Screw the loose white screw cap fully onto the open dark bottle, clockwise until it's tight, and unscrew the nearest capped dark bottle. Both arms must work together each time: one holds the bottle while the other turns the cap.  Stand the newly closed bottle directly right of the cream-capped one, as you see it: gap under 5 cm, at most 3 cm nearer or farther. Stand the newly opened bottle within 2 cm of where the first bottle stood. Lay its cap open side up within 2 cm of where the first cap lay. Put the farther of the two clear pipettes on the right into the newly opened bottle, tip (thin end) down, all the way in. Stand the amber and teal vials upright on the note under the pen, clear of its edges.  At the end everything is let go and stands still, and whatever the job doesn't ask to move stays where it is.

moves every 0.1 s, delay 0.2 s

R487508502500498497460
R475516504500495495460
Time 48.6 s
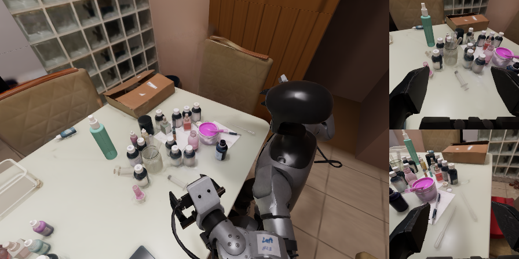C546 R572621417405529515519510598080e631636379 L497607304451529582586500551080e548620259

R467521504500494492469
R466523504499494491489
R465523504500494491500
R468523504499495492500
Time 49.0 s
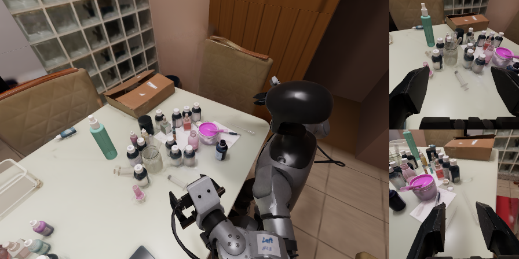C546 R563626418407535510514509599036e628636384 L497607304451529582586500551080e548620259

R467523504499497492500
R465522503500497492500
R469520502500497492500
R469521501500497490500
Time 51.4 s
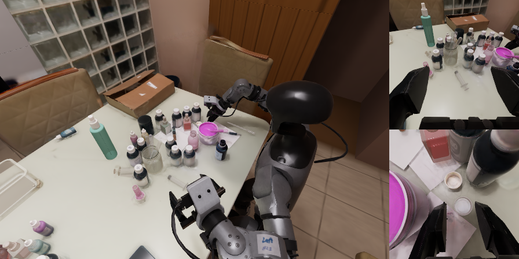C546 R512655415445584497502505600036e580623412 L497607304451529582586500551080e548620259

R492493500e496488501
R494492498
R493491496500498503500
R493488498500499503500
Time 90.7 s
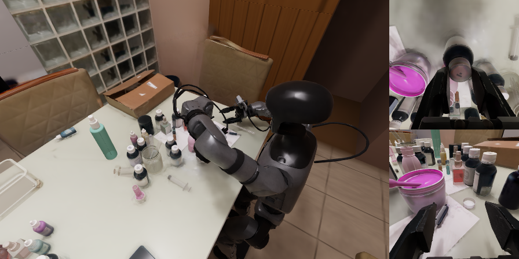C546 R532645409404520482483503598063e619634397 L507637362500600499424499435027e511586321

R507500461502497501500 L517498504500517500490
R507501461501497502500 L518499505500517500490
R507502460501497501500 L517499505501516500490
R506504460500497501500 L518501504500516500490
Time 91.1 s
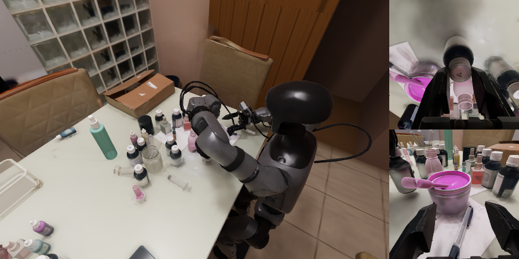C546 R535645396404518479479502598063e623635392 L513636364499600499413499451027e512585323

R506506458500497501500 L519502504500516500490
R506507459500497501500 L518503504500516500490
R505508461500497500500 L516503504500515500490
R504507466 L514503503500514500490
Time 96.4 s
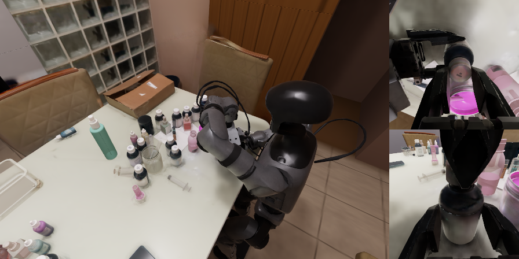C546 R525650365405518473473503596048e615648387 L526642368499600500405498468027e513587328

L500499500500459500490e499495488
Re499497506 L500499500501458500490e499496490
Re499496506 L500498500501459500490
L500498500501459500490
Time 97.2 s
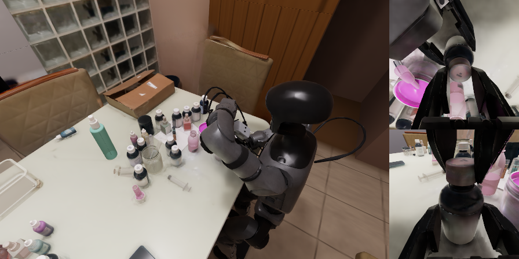C546 R525651365405518473473503596048e615647388 L526642366499600499474498403027e516581323

L500498499501459500490
L500498499500459500490
L500499499500459500490
Re499496506 L500500499500459500490
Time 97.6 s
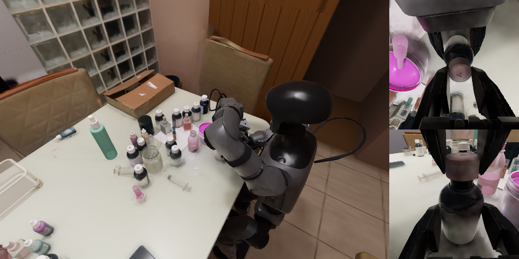C546 R525651365405517473473503596048e615647388 L526641365500600499517499401027e518580324

Re498496507 L500500499500459500490e502505512
L500496499500473500490e499504507
L500494499500488500490
L500491500
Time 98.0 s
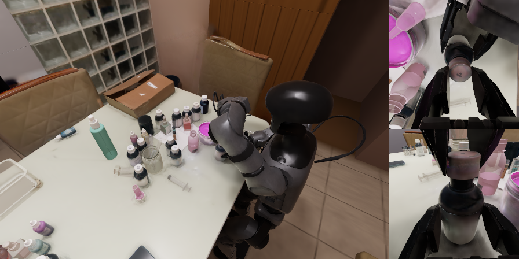C546 R525651365405518472473503596048e614646390 L527641364500600499563499423027e521579327

L500489501
L500487502
L499488502
L499491502
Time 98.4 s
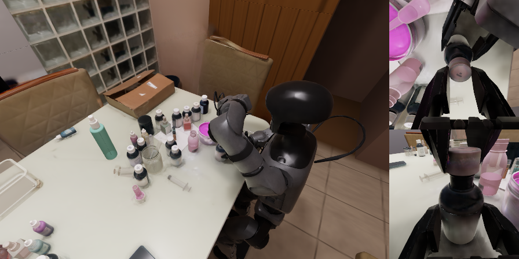C546 R525650364406517472472504596048e614646390 L527639364500600498565498424027e521579328

L497493503
L496494503
L496494504
L496495504
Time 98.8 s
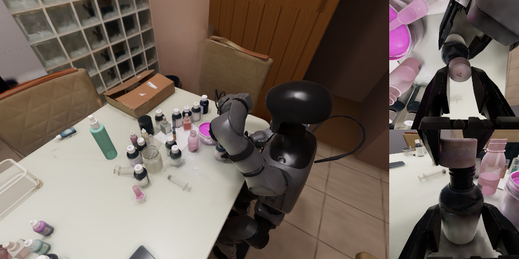C546 R525650365405517473473503596048e614646390 L528638363501600496565497424027e521579328

L496495504
L497496503
L498497502
L499498501
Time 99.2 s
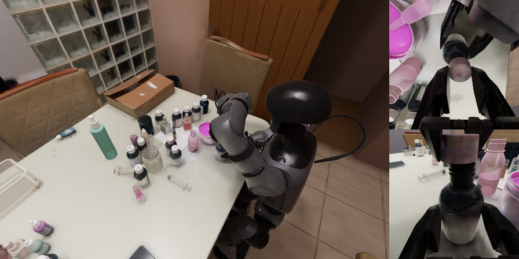C546 R525650365405517473473503596048e614646390 L527637364500600498565498424027e521579327

hold
hold
hold
hold
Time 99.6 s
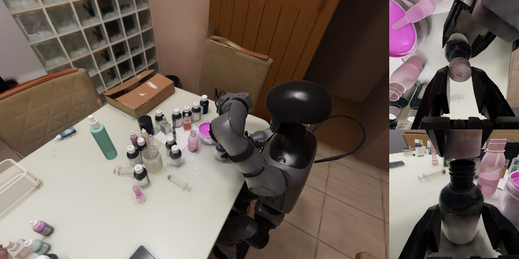C546 R525650365405517473473503596048e614646390 L527637364500600499565499424027e521578327

R500500500500500500514 L501492504503501499490
R500500500500500500510 L502484508506503498490
R511500503500500500508 L503483515513506497490
R523499506 L504487519517508496490
R528495510499499502500 L505490522519509496490
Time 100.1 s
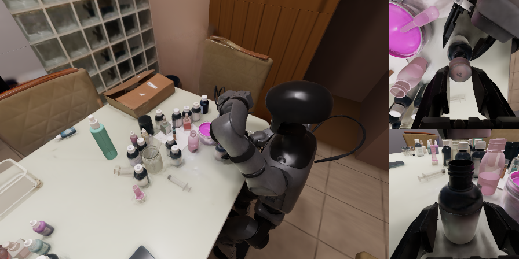C546 R526651365405518473473503596058e615645390 L527634366501600504564502423027e521578325

R525488512498498504500 L507492522518510496490
R518484519493495505500 L507492522519510495490
R514482526488493503500 L507491522520510495490
R507479532485492504500 L507490522520509496490
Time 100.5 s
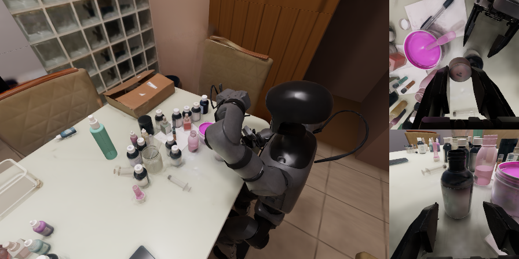C546 R536651369407518469470506595058e624636391 L528630374509596528556518419027e517579320

R505478534484493504500 L509490522520510497490
R501476537483493505500 L509489522520510496490e484518495
R498474538483492505500 L508488522521510496490e484520496
R496471539483492506500 L508486522521509497490
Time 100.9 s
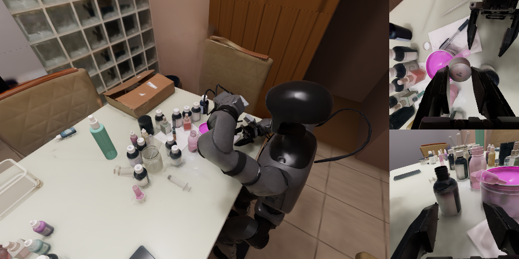C546 R539644379411509456459521589058e623629395 L529627381517586548550534420027e512584317

R496471539483492506500 L508485521522509498490
R497480529488495504500 L508489515515507498490
R497479529488495504500 L507490513515506498490
R497475529487494504500 L507489515516506498490
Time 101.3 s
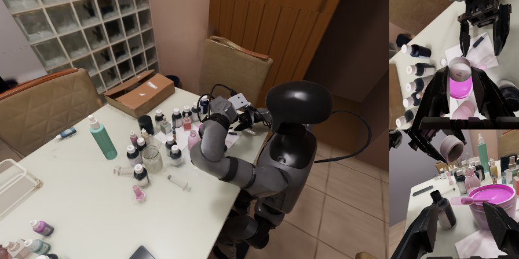C546 R537635391416493446447533578058e618628400 L530625387525573564545549426027e508590316

R497477527489495504500 L506491512514506498490
R498477528488495503500 L506488513515506498490
R498473529487494504500 L505487513517506498490
R498474527488496504500 L505488512515506497490
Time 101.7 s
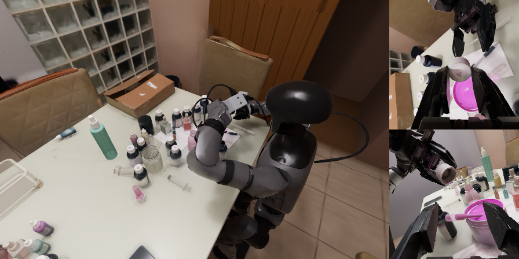C546 R536628399422482441439540569058e613628404 L530623392529562573543559432027e505594315

R499473528487496503500 L504487512516506498490
R499470529486495504500 L504486513517506497490
R499471527487496504500e479505507 L505487511515505498490
R500472528486496503500e479505506 L504486511516505498490
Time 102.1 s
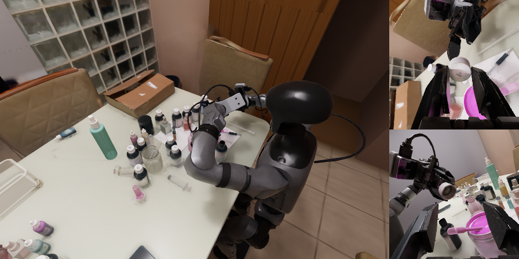C546 R535619407428470438432545557058e607627407 L530621396535548580542569441027e503598315

R501472526487496503500 L505486511516505498490e495519504
R500470526489496503500 L505487510516505497490e495521505
R501483518492499501500 L506486507511504498490
R501492510496500500500 L505483508515504498490
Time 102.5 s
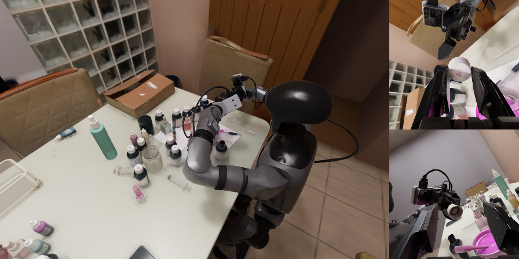C546 R534610415434457439426551545058e600628409 L529620400538534586542576451027e502604316

R502497505 L504483511518505497490
R501495504e497505499 L505486508515505497490
R501495503e497505499 L505484507515505498490
R501494503 L505484507515504497490
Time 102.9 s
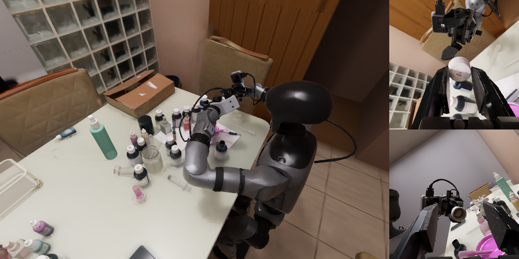C546 R534609417434455440426554541058e597627410 L528618404541520589542582462027e501609317

R501496503 L505485508516504497490
R500498502 L505486504512503498490
R500498501 L505485503511504498490
L505486503511504497490
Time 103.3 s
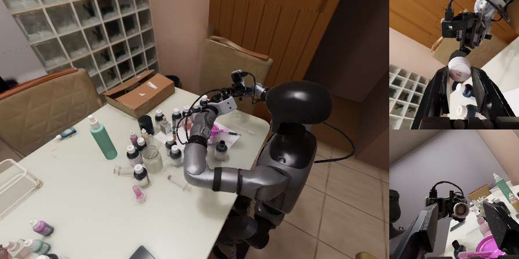C546 R535608418433455440426552543058e597628410 L528616406543507590543586472027e501613319

L505486505512504496490
L504485505513503497490
L505486503510503497490
L505488500507503498490
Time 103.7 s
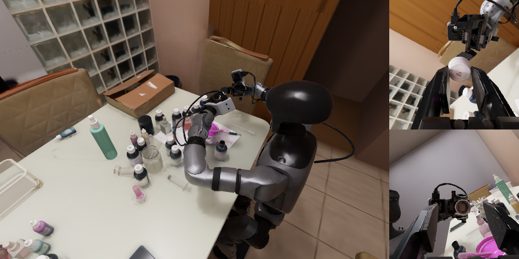C546 R535608418433455440426552543058e597628410 L527614409545497589543588480027e502616321

L506489499504502498490
L507490499503502498490
L506491499502502498490
L507491498503502498490
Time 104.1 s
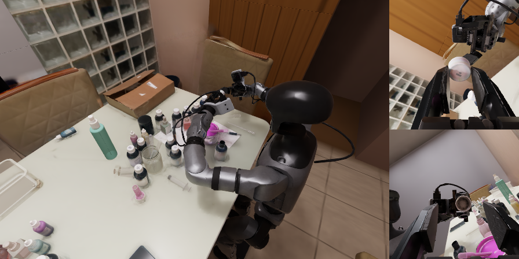C546 R535608418433455440426552543058e597628410 L526614409545494589543589484027e502618323

L506493499502502498490e501505501
L504495499
L501498500
hold
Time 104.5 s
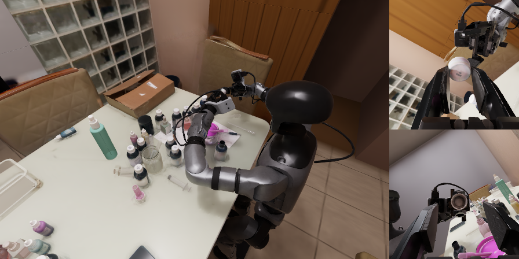C546 R535608418434455440426552543058e597628410 L528611409547491588545588485027e502618323

hold
hold
R495499493500500500482
R491498488500500500482
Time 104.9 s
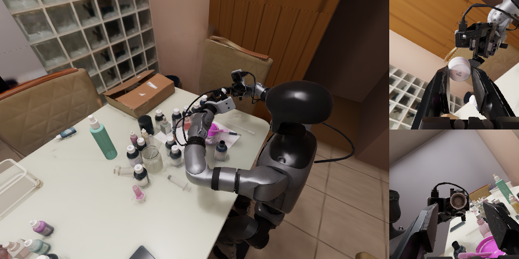C546 R535608418434455440426552543058e597628410 L528612409547491588544588485027e502619323

R491497486499500501490
R494496491
R495496493
R496497494
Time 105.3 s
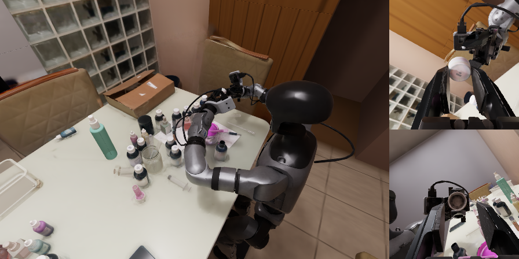C546 R531608414433456440427553543040e597630409 L528611409547491588544588485027e502619323

R496497494e497510497
R497497495e497510497
R496499494
R497501495
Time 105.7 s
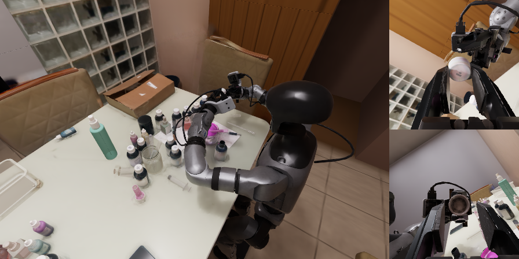C546 R530606411434454440425552542040e596632409 L528611409547491588544588485027e502619323

R497501495
R499501497
hold
hold
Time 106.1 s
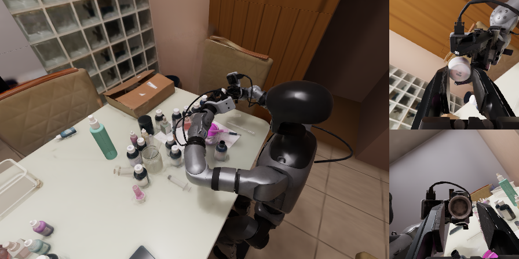C546 R528606410434455440426552543040e596633408 L528611409547491588544588485027e502619323

hold
hold
hold
hold
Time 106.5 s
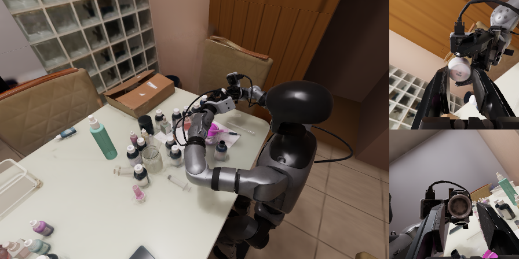C546 R528607410433455440426552543040e596633408 L528611409547491588544588485027e502619323

R500499501500500500460
R500499501500500500460
R500499501500500500473
R500499501500500500473
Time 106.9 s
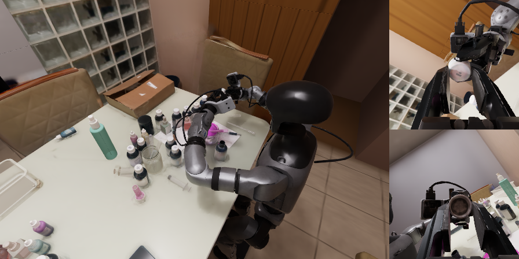C546 R528607410433455441426552543027e596633408 L528611409547491588544588485027e502619323

R500499501500500500473
hold
L500500500500500500516
L500500500500500500516
L500500500500500500514
hold
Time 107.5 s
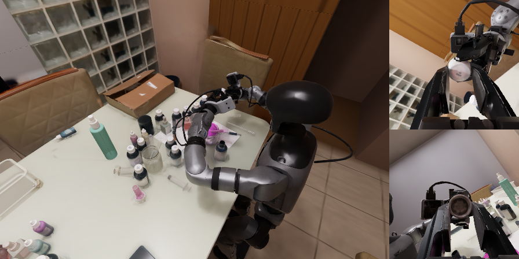C546 R528607410433455441427553543027e596633408 L528611409547491588545588485040e502619323

hold
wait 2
L492500488
L483501477
R503502505501500500490 L475497471501499500500
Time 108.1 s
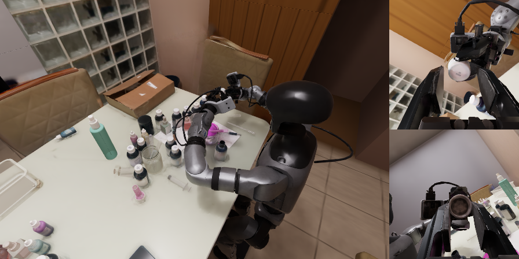C546 R528606410433455441426552543027e596633408 L527612408547492588544588485042e502619321

R506505510502500499490 L474490472503499501500
R507508514503501498490 L473488475504499501500
R501514510506502494490 L470487476504498501500e499505481
R496517505509502491490 L468487476504497501500
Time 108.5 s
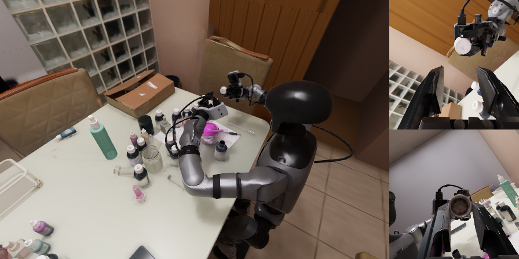C546 R531606412434455440426551543027e596632409 L518611398545492589542590487042e500619313

R493519502512502490490 L466485475504496502500
R494516502509502492490 L477487482504498501500
R493517502509502492490 L477489481504498500500
R492518501510502491490 L474490479504497501500
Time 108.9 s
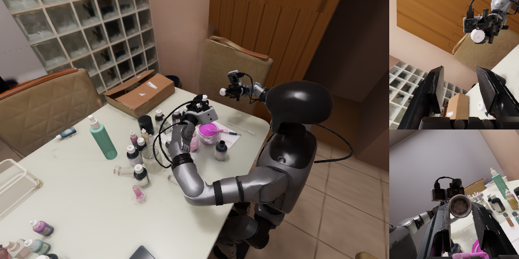C546 R529610413430467437430552550027e595629410 L507607391542490590540591492042e500619307

R491520501513503490490 L467488474504495502500
R494516502509502492490 L476490481503496501500
R493516502510502492490 L477490480503496500500
R492517502511502492490 L474490477504495500500
